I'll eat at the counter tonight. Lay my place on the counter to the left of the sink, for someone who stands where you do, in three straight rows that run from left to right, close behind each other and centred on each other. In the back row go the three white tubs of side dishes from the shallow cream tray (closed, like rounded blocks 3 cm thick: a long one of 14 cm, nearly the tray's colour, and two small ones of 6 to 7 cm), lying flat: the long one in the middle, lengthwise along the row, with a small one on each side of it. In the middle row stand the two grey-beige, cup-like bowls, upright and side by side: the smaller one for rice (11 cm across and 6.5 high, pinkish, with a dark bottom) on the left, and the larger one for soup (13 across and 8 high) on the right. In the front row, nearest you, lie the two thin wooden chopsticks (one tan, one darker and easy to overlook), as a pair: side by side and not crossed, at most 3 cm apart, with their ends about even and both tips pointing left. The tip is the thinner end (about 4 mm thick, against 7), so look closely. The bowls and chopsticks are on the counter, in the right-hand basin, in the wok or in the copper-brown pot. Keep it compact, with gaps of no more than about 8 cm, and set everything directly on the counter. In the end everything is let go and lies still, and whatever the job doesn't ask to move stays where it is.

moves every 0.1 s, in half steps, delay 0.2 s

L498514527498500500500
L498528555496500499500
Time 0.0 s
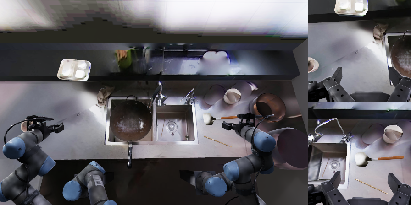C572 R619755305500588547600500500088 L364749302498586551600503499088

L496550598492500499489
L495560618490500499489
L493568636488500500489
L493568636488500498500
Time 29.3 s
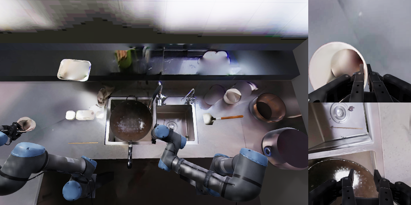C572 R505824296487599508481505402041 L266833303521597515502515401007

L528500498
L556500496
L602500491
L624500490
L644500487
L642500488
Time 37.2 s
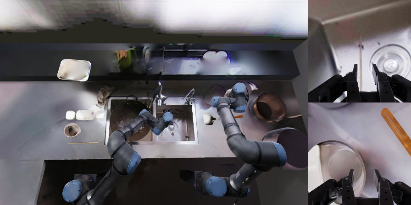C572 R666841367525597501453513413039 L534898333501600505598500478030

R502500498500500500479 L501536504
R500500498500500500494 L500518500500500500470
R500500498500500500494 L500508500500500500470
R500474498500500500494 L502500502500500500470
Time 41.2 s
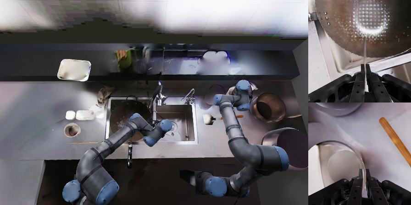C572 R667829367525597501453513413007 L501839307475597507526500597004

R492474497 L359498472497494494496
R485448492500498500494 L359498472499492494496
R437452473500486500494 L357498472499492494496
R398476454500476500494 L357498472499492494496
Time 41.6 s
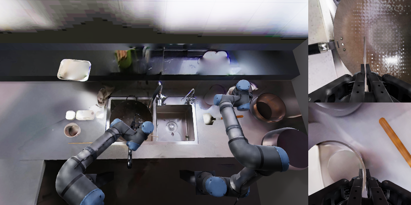C572 R666827367525597501453513413007 L475838301478597505521500598004

R364500439500470500494 L357498474497492494496
R366500439500470500494 L357498472499492494496
R366504437500470500494 L357498472499492494496
R366504437500468500494 L357498472499494494496
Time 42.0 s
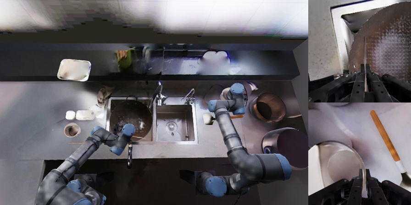C572 R649822359525597505465514407007 L449838296481598503516500599004

R366506437500470500494 L359500474499492494496
R364506439498470500494 L357498472499492494496
R366506439498470500494 L359498472499492494496
R366506439500470500494 L357498472499494494496
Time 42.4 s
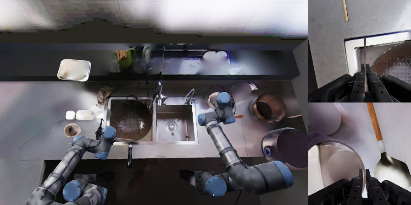C572 R624823348523597510484514402007 L424837291485599502511500599004

R366506437500470500494 L357500472499494494496
R366506437500470500494 L356500470499492494496
R366506437500470500494 L358500470499492492496
R367506434500470500494 L358500470499492492496
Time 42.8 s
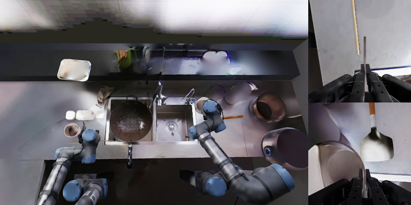C572 R600823337521597514502514401007 L398837287488599501507499600004

R366506437500470500494 L359502472499492494496
R368506436498468500494 L359504472499492494496
R366506439500468498494 L377540473499494494496
R366506439500470498494 L396572477499496494496
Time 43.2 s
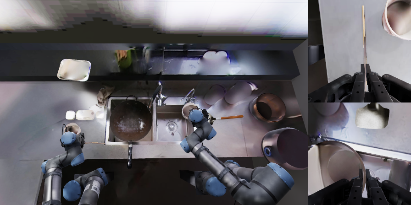C572 R573824324517597518523514404007 L369837281492600501501500600004

R364506441500470498494 L443592486
R364508443498470500494 L475582494
R361508449500468500494 L500560500
R360508454500468500494 L502542500
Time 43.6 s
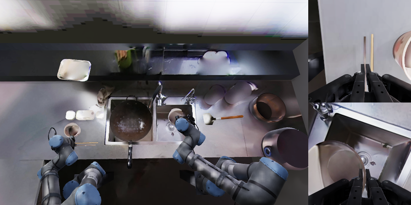C572 R548825314513597521541514410007 L356850278495600500499500600004

R359506460500468500494 L502520500500500500514
R357506462500468498494 L502510498500500500509
R356506466500468498494 L500502498500500500509
R354508469500468498494
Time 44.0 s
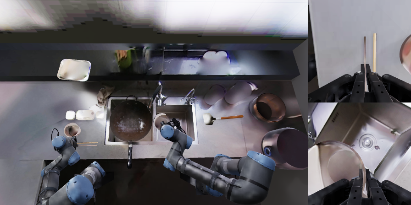C572 R526825307509597523556514418007 L356855278495600500499500600009

R355508474500468500494 L504472501500504500500
R353508477500466500494 L507442503500508500500
R354508483500466500494 L513394518500530502500
R355508487500466498494 L518372530501550504500
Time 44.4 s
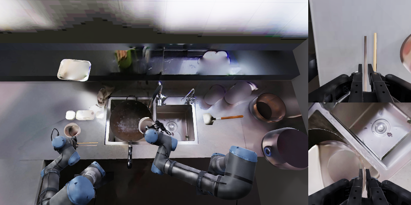C572 R500826302505597524571514431007 L356852278495600500500500600013

R353510491500468498494 L524354539501564506540
R352508495500468498494 L526356539501566506540
R352510499500468500494 L526356539501566504540
R353510503500466500494 L526356539503566504540
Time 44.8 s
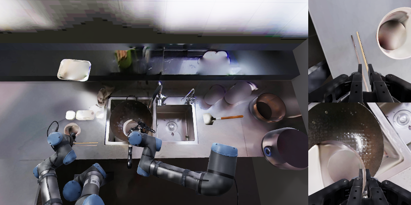C572 R473827300500597525584514448007 L359830283493600503529500596020

R354510509500466498494 L526356539503566504540
R354510513500466498494 L526356539505566503535
R355510517500468498494 L528356538505566503522
R355512519500468500494 L528356538505566503509
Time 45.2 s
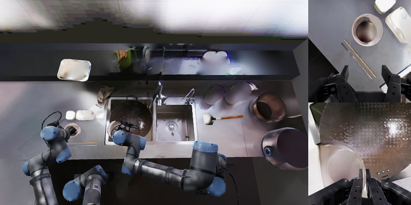C572 R446827301494597525593514466007 L364804290492599507565500576072

R354510523500468498494 L528356538505566503500
R356512525500466498494 L526356539505566503500
R360522524500468498494 L526358539504564501500
R364532526500468498494 L526360539504564501500
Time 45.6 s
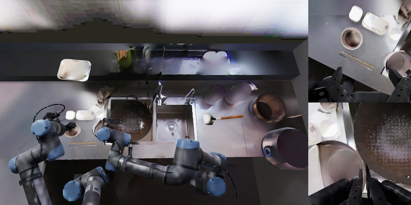C572 R420828305490597523598514486007 L369778297494599513590500543088

R413556517500480498494 L521390531504552499500
R457572508500490498494 L516416524504540499500
R498570500 L508460511500520500500
R498550500 L503482506500508500500
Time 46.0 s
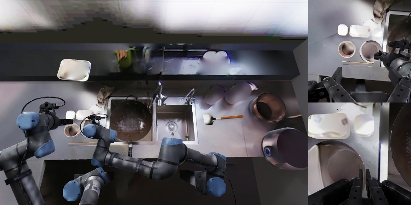C572 R399833309486597521599514502007 L373755303499598517600500508088

R502526500500500500520
R502516500500500500520
R502508500500500500520
R502504500500500498507
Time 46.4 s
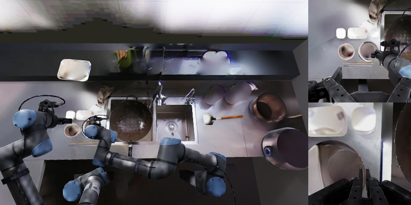C572 R398841309486597521599514502013 L374751304500598518600500502088

R502504498
hold
R502506500
R500504500
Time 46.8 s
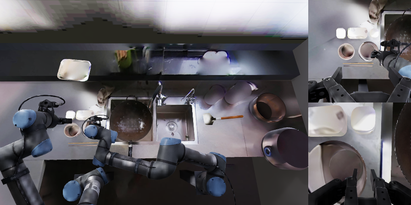C572 R399841309486597521599513502027 L374751304500598518600500502088

hold
hold
hold
hold
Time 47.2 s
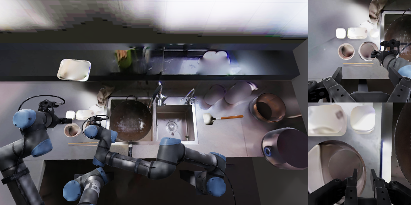C572 R399841309487597521599513502027 L374751304500598518600500502088

R507472493
R512446486
R548420469
R579416458
R612420447
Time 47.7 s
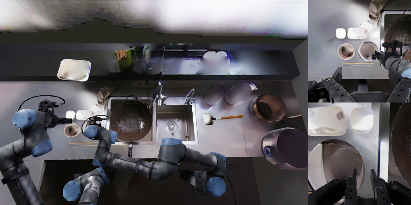C572 R400836307487597521599513502027 L374751304500598518600500502088

R616426447
R619434444500500502540
R619434444500500502540
R619434444500500502540
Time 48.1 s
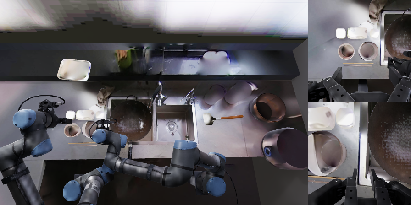C572 R419823298487597521599513502028 L374751304500598518600500502088

R620434446500500500540
R618434447500500500533
R618436449500500500520
R593450458500500502507
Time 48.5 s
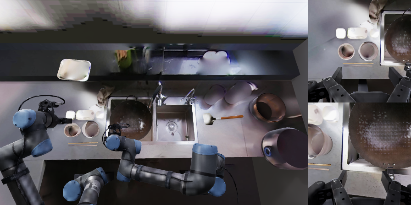C572 R441812288487597521599513502075 L374751304500598518600500502088

R570462470
R534480485
R515490494
hold
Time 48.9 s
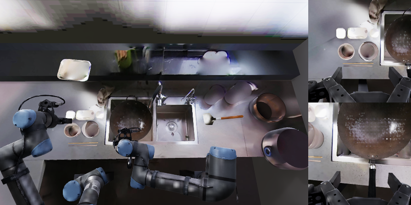C572 R456804281486597521599513502088 L374751304500598518600500502088

hold
hold
hold
hold
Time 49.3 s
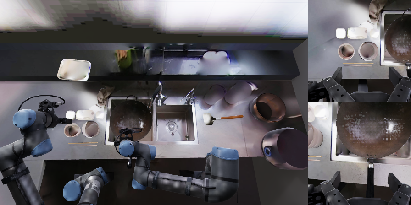C572 R457804281486597521599513502088 L374751304500598518600500502088

hold
hold
hold
hold
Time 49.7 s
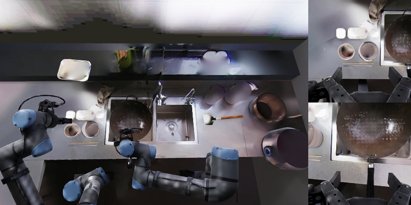C572 R457804281486597521599514502088 L374751304500598518600500502088

hold
hold
hold
hold
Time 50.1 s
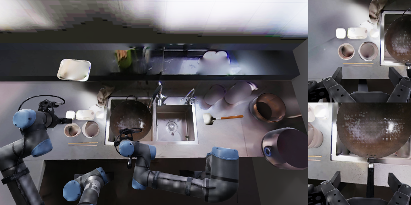C572 R457804281486597521599514502088 L374751304500598518600500502088

done
